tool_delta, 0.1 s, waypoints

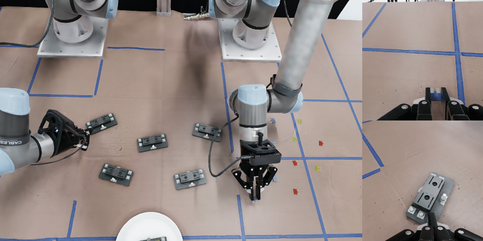R -260 778 398, 41 68 61, 83 0 -56, 0. L 263 763 193, 12 66 -74, -99 4 -12, 16. Camera 798, 5 86 50, 100 -6 0

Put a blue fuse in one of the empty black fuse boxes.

R500500500500500500501 L509503491499493509484
